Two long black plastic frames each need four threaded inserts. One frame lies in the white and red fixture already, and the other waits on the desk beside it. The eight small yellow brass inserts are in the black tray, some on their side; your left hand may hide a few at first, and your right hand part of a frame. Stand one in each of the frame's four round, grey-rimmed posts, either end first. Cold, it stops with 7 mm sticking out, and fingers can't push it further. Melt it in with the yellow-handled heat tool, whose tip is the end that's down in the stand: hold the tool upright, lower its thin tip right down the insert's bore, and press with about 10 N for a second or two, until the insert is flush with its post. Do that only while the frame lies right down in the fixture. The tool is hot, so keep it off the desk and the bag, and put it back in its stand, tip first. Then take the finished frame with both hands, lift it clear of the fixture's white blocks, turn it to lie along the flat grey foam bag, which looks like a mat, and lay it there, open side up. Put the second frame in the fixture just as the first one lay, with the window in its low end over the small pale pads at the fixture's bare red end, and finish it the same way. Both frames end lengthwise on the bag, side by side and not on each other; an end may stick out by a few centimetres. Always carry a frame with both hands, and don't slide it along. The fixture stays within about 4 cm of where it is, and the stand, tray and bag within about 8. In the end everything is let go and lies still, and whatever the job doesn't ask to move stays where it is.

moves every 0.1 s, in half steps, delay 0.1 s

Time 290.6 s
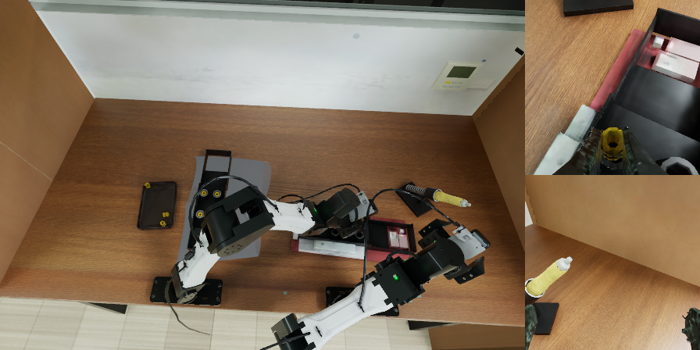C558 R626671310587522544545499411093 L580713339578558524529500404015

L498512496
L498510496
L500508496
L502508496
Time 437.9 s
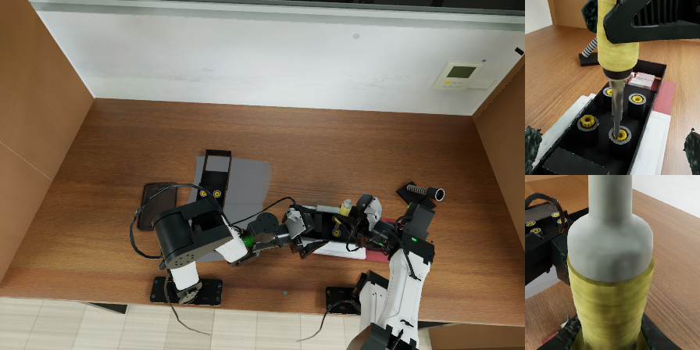C558 R554683334428531562565499576026 L545698327596512526526500403094

R508524502492504494490
R508524502492504494490
R508524502492504494490
R508508506494504494490
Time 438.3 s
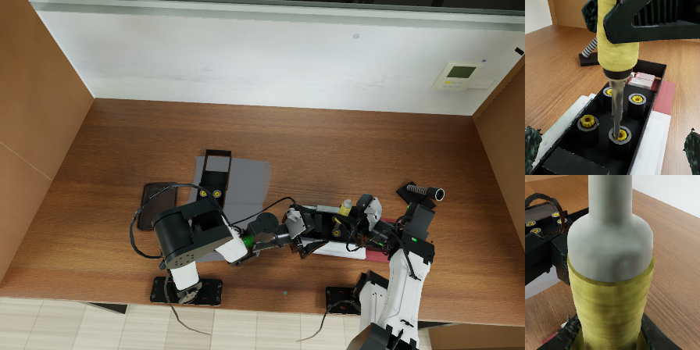C558 R554683334428531562565499576026 L545698327596512526526500403094

R510492507496504492490
R510490505494504494490
R508486506496504494490
R508488506496504492490
R508490506496506492490
R508490506498504492490
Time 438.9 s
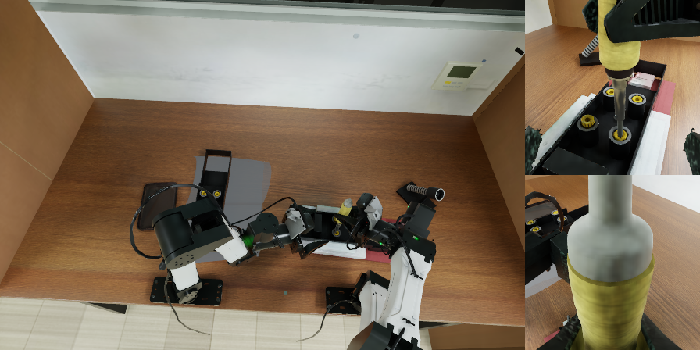C558 R554683334428533562565500576026 L545698327596512526526500403094

R508490506498504494490
R508490506500504494490
R508490506500504494490
R508490506500504494490
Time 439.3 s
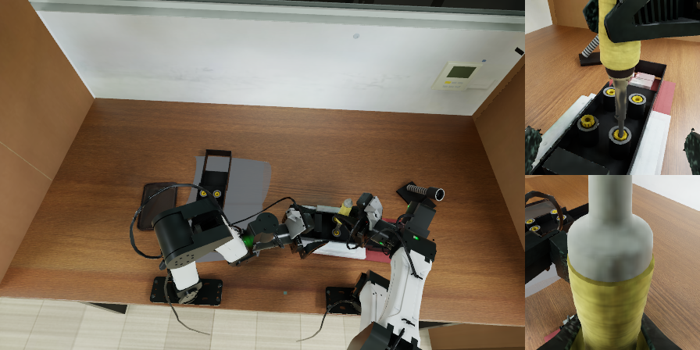C558 R554683334429534562566501575026 L545698327596512526526500403094

R506490506
R504490504
R500490502
R498490500
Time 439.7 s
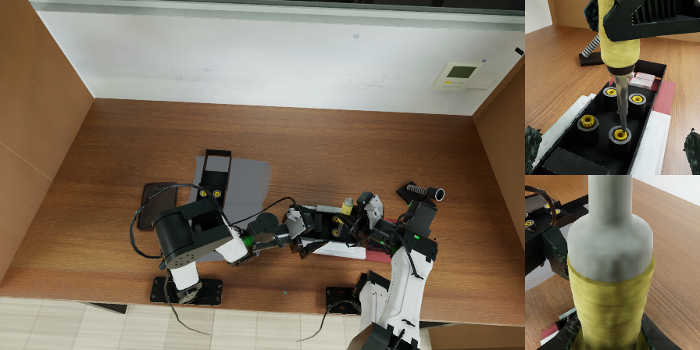C558 R555684334431537563567500574026 L545698327596512526526500403094

R498490500
R498492500
R496492500
R496492500
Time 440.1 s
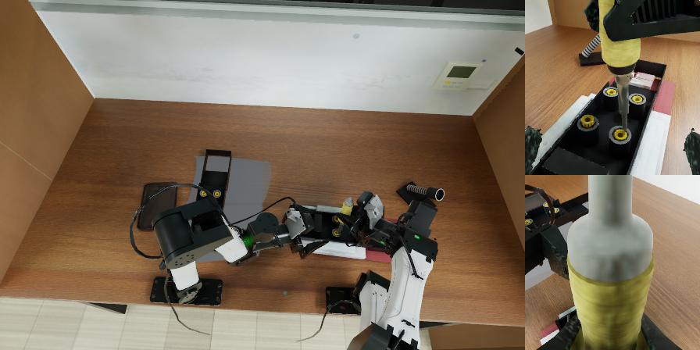C558 R556683334432538563568500573026 L545698327596512526526500403094

R496492500
R496492500
R496492500
R496492500
R496492500
R496494500
R498494500
R498496498
hold
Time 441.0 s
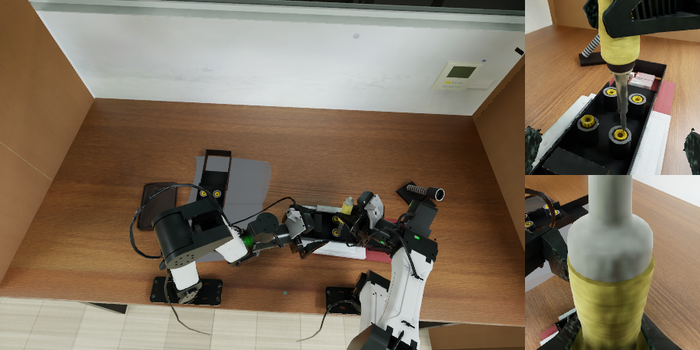C558 R555683334431536563568500574026 L545698327596512526526500403094

hold
hold
hold
hold
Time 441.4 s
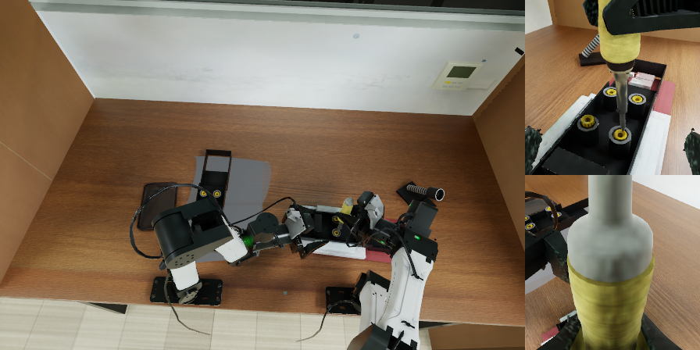C558 R555682334431536563567500574026 L545698327596512526526500403094

hold
R500506500
R498512498498500502490
R498516498
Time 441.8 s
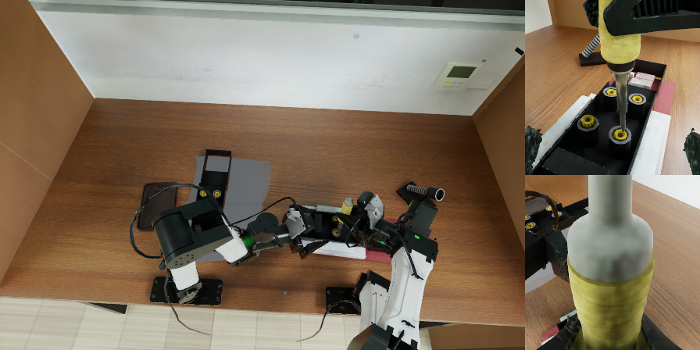C558 R555682334431536562567500574026 L545698327596512526526500403094

R498520498
R498526496
R498532494494500504490
R498532496494500504490
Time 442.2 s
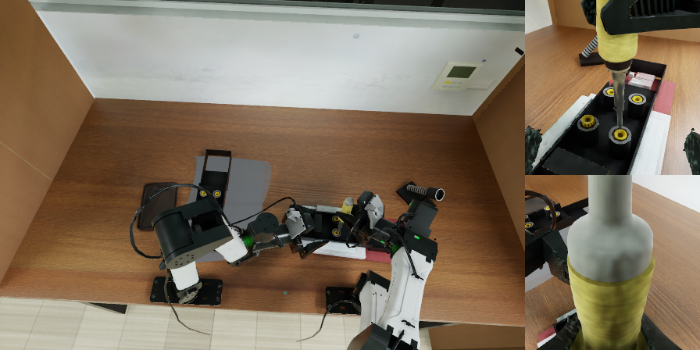C558 R555683334431536563567499574026 L545698327596512526526500403094

R498528498
R498524496
R498526494494500502490
R498526494494500502490
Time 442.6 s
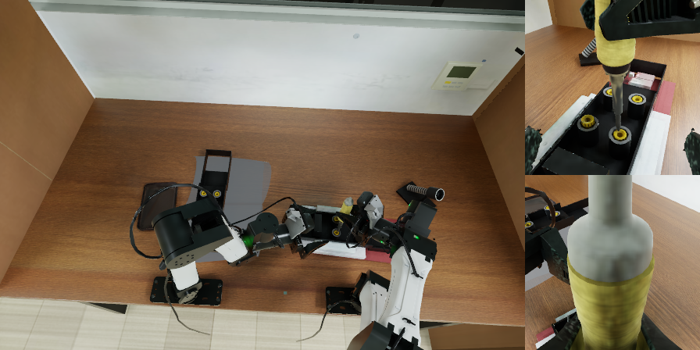C558 R555683335430535563566498575026 L545698327596512526526500403094

R498526494494500502490
R498526494494502502490
R500524494492502500490
R502524496490504501490
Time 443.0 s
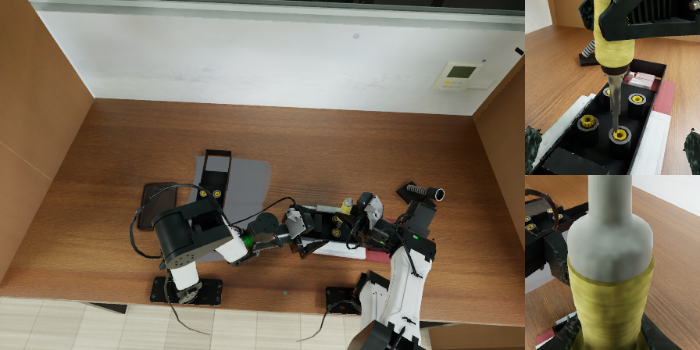C558 R555683335429532562565497576026 L545698327596512526526500403094

R504524496490504499490
R504524496490504499490
R504524498490504499490
R504524498490504499490
R504524498490504499490
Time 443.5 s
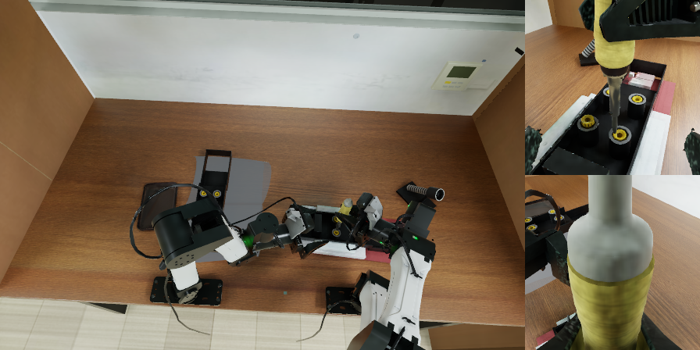C558 R554683335429532562565497576026 L545698327596512526526500403094

R504524498490504499490
R504524498490504499490
R504524498488506499490
R504524498488506499490
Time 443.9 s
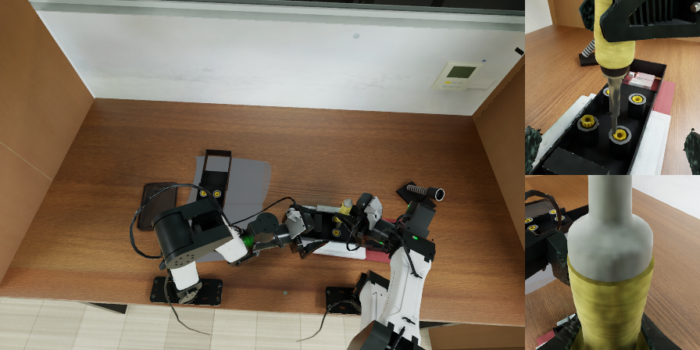C558 R554683335428531562564496576026 L545698327596512526526500403094

R504524498488506499490
R506524498488506499490
R506524498488506499490
R506524498488506497490
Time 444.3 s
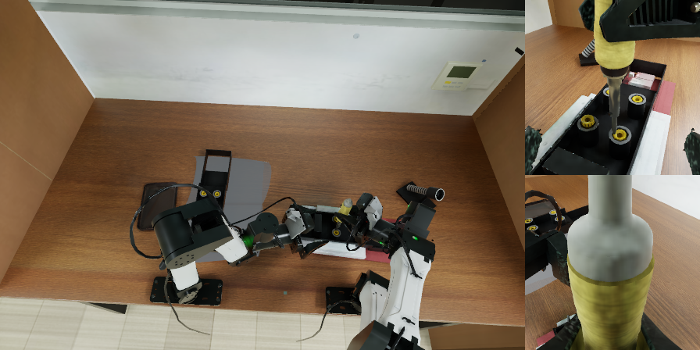C558 R554683335428531562565496576026 L545698327596512526526500403094

R504524498488506497490
R504522498490506499490
R506522498490506499490
R506522498488506499490
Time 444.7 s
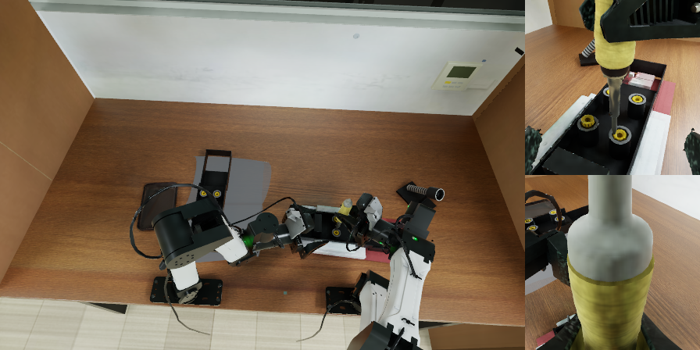C558 R554683334428531562565496576026 L545698327596512526526500403094

R506522500488506499490
R506522500490504499490
R504516496492506496490
R502512492496504494490
R499506490500504492490
R499500490503504490490
R499498490503504490490
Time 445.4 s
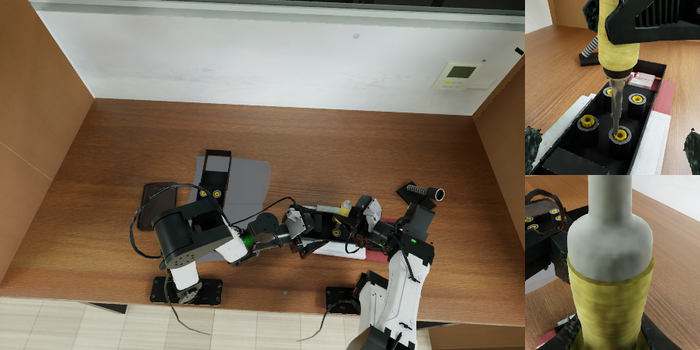C558 R554683333429532563565493576026 L545698327596512526526500403094

R500496492504504492490
R500490494506504492490
R498484494508502494490
R500484496506502496490
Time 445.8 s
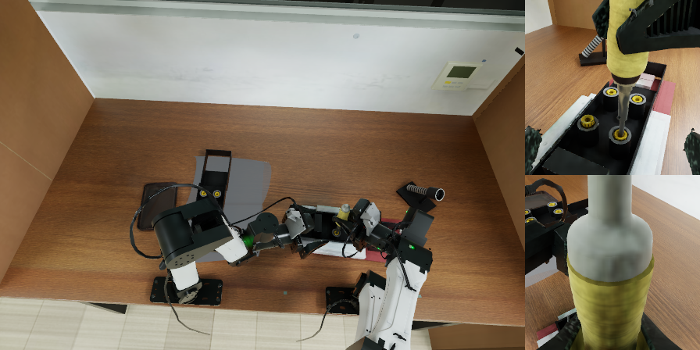C558 R553684332431533565566490575026 L545698327596512526526500403094

R500488500
R500488500
R500488500
R500488500
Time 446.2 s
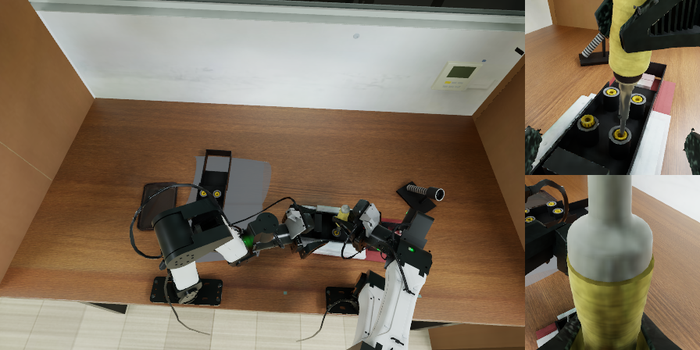C558 R553684331432533565566490575026 L545698327596512526526500403094

R500490500
R500490500
R500490502
R500490502
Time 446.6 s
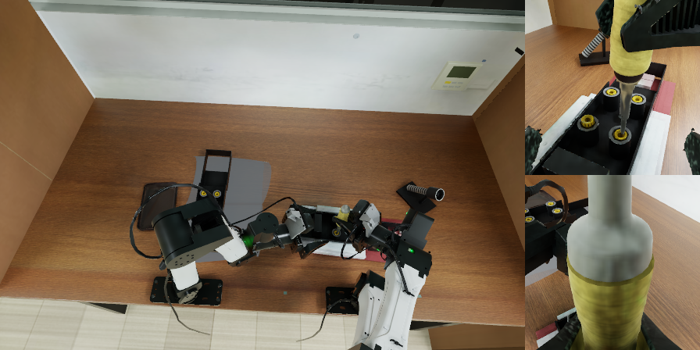C558 R553684331432533565566489574026 L545698327596512526526500403094

R500490502
R500490502
R500492502
R500492502
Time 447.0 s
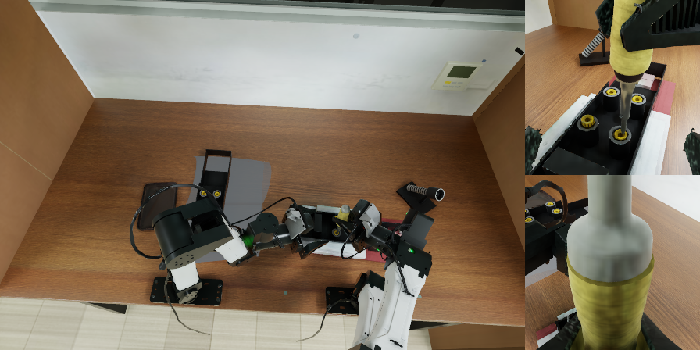C558 R553683331432534565567490574026 L545698327596512526526500403094

R500492500
R498492500
R498492500
R498494500
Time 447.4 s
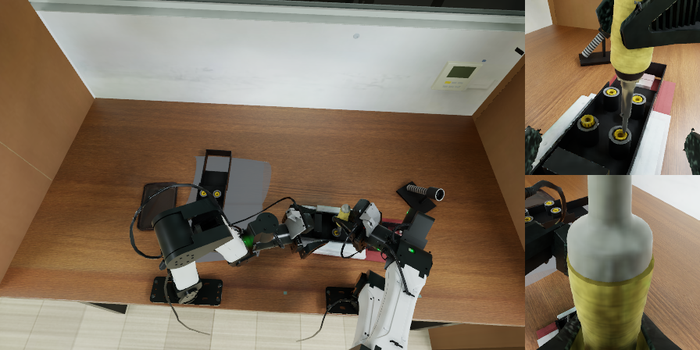C558 R553683331433534565567490574026 L545698327596512526526500403094

R498494500
R498496500
R498496500
R498496500
R498496500
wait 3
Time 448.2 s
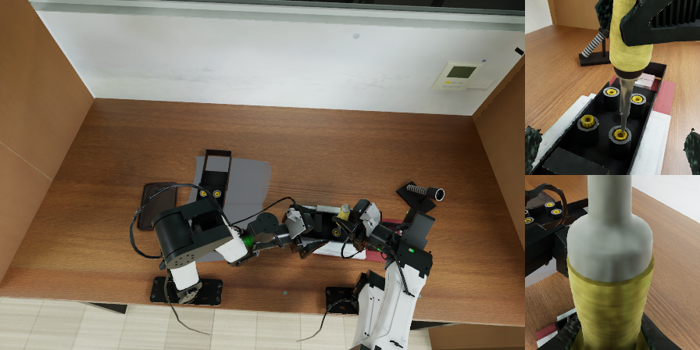C558 R553683331432534565566490574026 L545698327596512526526500403094

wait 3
R502504502498500500490
R504508504494500502490
R504510506492502504490
R506512508490502505490
